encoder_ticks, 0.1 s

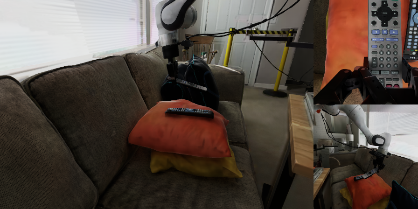R joints 11 40 -9 -98 7 124 -19, 611 33 325, -22 -1 -97, -31 95 6, 50. Camera 217 790 570, 51 -77 -40, -83 -55 1
2173,2502,1944,937,2130,3464,1832,50

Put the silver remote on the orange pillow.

2199,2621,1931,1061,2103,3390,1894,10
